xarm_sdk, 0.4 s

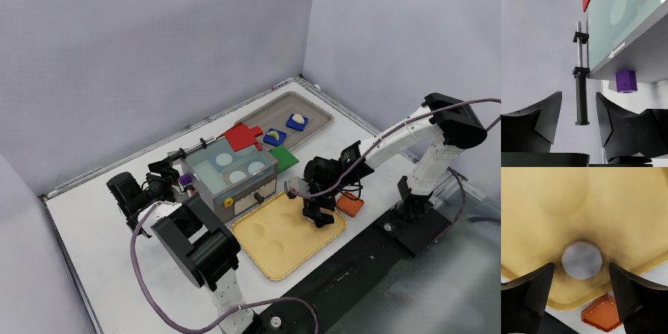R 171 -93 21, 23 30 -93, 78 -62 0, 77. L 463 223 191, 39 -91 -14, -29 2 -96, 50. Camera -154 415 903, 52 -39 -76, -61 -80 0
right.set_servo_cartesian([171.1, -92.9, 20.7, -179.8, -22.2, 51.3])
right.set_gripper_position(740)
left.set_servo_cartesian([463.1, 222.9, 190.6, -98.4, -15.0, -154.5])
left.set_gripper_position(480)

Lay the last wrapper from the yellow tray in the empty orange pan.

right.set_servo_cartesian([174.5, -88.4, 19.7, -179.7, -23.0, 51.3])
right.set_gripper_position(746)
left.set_servo_cartesian([455.9, 221.1, 191.9, -97.9, -16.0, -154.7])
